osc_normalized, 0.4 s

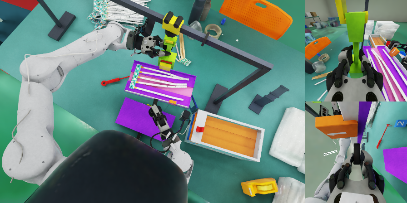R 336 71 232, 55 83 0, 0 -1 -100, 19. L 556 131 323, 27 -96 0, -96 -27 0, 15. Camera 198 -7 982, 20 12 -97, 52 -85 0

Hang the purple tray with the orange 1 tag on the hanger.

[0.054, 0.010, 0.030, -0.001, 0.043, 0.001, 1.00, 0.000, 0.000, 0.000, 0.000, 0.000, 0.000, 1.00]
